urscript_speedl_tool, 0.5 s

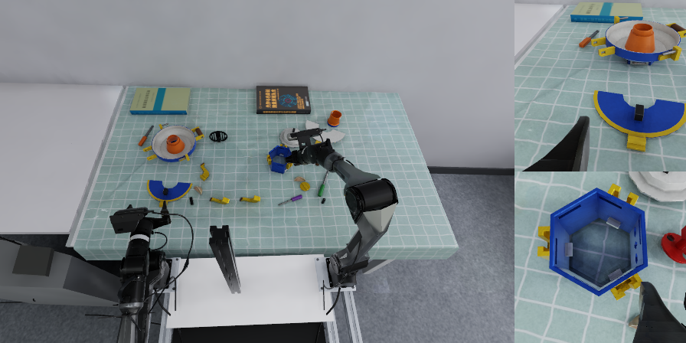R 171 863 591, -13 86 49, 97 1 24, 25. L -343 823 364, -16 36 92, 99 5 15, 100. Camera 968, 1 85 52, 100 -2 0

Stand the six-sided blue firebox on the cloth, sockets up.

speedl(in_tool([0.001, -0.004, 0.007, -0.01, -0.02, -0.01]), a=5) # right
rq_move(193) # right
speedl(in_tool([0.000, 0.000, 0.000, 0.00, 0.00, 0.00]), a=5) # left
rq_move(0) # left
